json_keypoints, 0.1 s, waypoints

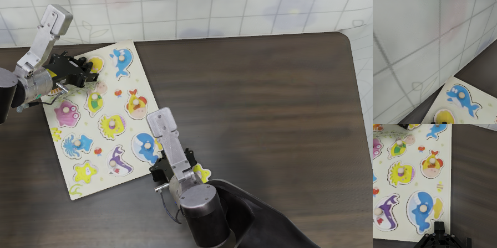R 429 40 17, 62 22 -76, 33 -94 0, 0. L 637 198 24, 54 -47 -70, -66 -75 0, 11. Camera 163 23 978, 32 -3 -95, -8 -100 0
{"right": {"points": [354.6, 14.5, 108.1, 425.5, 49.9, 17.5, 432.1, 31.0, 17.4]}, "left": {"points": [572.8, 254.6, 108.0, 627.1, 186.7, 23.9, 647.6, 210.2, 23.9]}}

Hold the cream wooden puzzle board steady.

{"right": {"points": [353.4, 14.1, 104.5, 423.4, 48.9, 12.9, 430.1, 29.8, 13.0]}, "left": {"points": [571.6, 257.0, 106.4, 629.4, 193.1, 22.3, 643.0, 208.8, 22.2]}}
